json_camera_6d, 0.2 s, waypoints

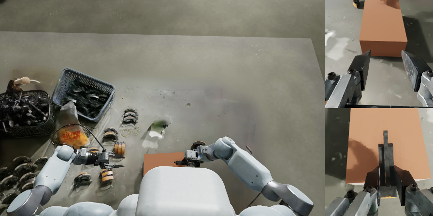R 112 297 1362, -59 38 71, -4 -90 44, 19. L -205 282 1311, 88 19 43, 2 89 -45, 42. Camera 1442, -1 -45 -89
{"right": {"position": [0.112, 0.297, 1.362], "rotation": [-0.808, -0.230, -0.543, -0.043, -0.896, 0.443], "gripper": 0.019}, "left": {"position": [-0.205, 0.282, 1.311], "rotation": [0.469, -0.410, -0.782, 0.024, 0.891, -0.453], "gripper": 0.042}}

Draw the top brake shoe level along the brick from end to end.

{"right": {"position": [0.109, 0.300, 1.367], "rotation": [-0.798, -0.245, -0.551, -0.034, -0.894, 0.446], "gripper": 0.000}, "left": {"position": [-0.206, 0.282, 1.311], "rotation": [0.471, -0.410, -0.781, 0.024, 0.891, -0.453], "gripper": 0.042}}
